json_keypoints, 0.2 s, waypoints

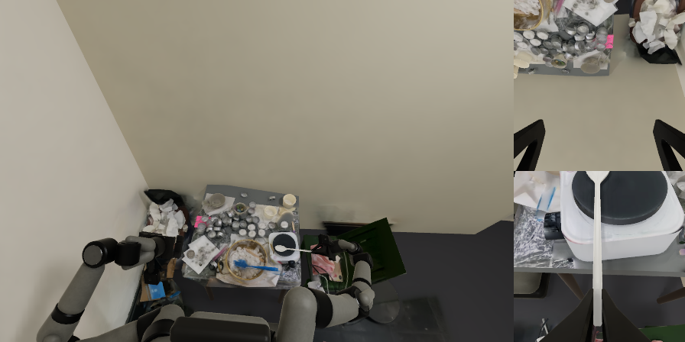R 425 -321 60, -1 80 -60, 100 1 0, 6. L 278 241 388, 57 -4 -82, 5 100 -2, 89. Camera -68 -53 1177, 65 2 -76, 6 -100 3
{"right": {"points": [426.2, -416.7, 132.3, 412.2, -321.3, 59.6, 438.6, -321.0, 59.7]}, "left": {"points": [209.3, 246.0, 485.8, 280.6, 295.6, 386.7, 275.7, 186.6, 388.6]}}

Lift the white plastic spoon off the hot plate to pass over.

{"right": {"points": [426.2, -416.8, 137.8, 414.3, -321.5, 65.1, 434.3, -321.3, 64.9]}}
